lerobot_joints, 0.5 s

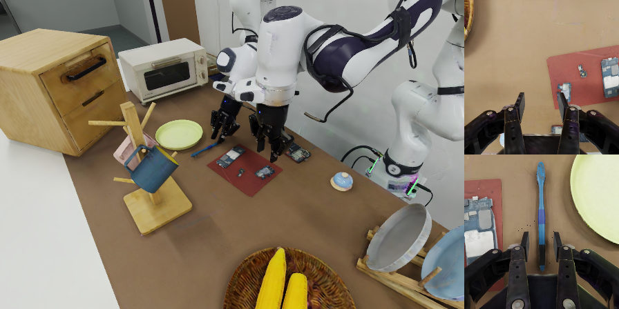R joints 12 5 17 -140 -63 163 85, 484 -84 30, 53 3 -85, 8 -100 1, 35. L joints -20 -2 -4 -117 -1 114 -18, 512 210 177, 0 1 -100, -1 -100 -1, 50. Camera 898 574 638, -44 -60 -67, -80 59 0
{"right_j1.pos": 11.7, "right_j2.pos": 5.0, "right_j3.pos": 17.5, "right_j4.pos": -140.3, "right_j5.pos": -63.0, "right_j6.pos": 162.9, "right_j7.pos": 84.8, "right_grip.pos": 39, "left_j1.pos": -19.7, "left_j2.pos": -1.6, "left_j3.pos": -3.7, "left_j4.pos": -117.4, "left_j5.pos": -1.1, "left_j6.pos": 114.5, "left_j7.pos": -18.4, "left_grip.pos": 56}

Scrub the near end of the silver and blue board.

{"right_j1.pos": 11.9, "right_j2.pos": 6.7, "right_j3.pos": 16.9, "right_j4.pos": -139.7, "right_j5.pos": -67.0, "right_j6.pos": 163.5, "right_j7.pos": 88.4, "right_grip.pos": 39, "left_j1.pos": -19.7, "left_j2.pos": -1.6, "left_j3.pos": -3.7, "left_j4.pos": -117.4, "left_j5.pos": -1.1, "left_j6.pos": 114.5, "left_j7.pos": -18.4, "left_grip.pos": 56}
